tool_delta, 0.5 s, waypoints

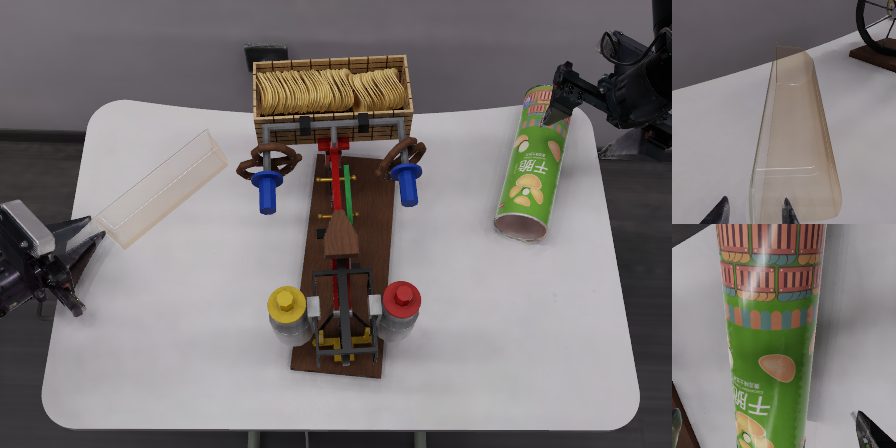R 297 755 469, -34 93 10, 89 36 -28, 87. L -312 829 375, 68 20 70, 71 2 -70, 26. Camera 866, 0 91 42, 100 0 0

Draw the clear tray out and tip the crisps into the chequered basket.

R500500500500500500501 L522501452515499495514
